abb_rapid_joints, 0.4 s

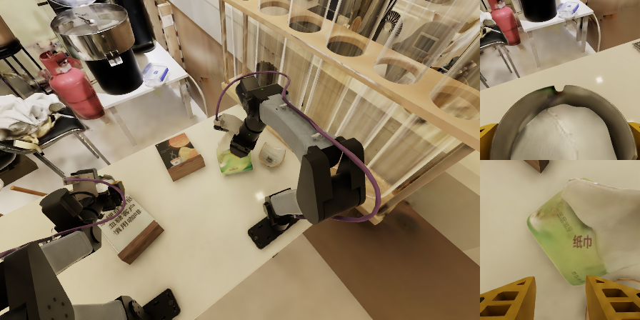R joints -13 67 56 -64 -15 -45, 233 -242 142, 30 20 -93, 56 -83 0, 32. L joints -2 87 27 33 16 12, 389 171 91, 85 -31 -43, -37 -93 -6, 82. Camera -123 4 705, 46 -33 -83, -58 -81 0
T_ROB_R: MoveAbsJ [-13.5,67.5,55.8,-63.6,-15.0,-45.4], vmax, fine, tool0;
T_ROB_R: g_MoveTo 32.4;
T_ROB_L: MoveAbsJ [-2.0,87.4,27.4,33.4,16.3,12.0], vmax, fine, tool0;
T_ROB_L: g_MoveTo 81.5;

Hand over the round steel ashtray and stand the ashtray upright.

T_ROB_R: MoveAbsJ [-25.9,55.9,43.7,-57.3,-14.6,-58.8], vmax, fine, tool0;
T_ROB_R: g_MoveTo 33.1;
T_ROB_L: MoveAbsJ [6.4,91.9,26.1,41.5,15.1,10.1], vmax, fine, tool0;
T_ROB_L: g_MoveTo 56.0;
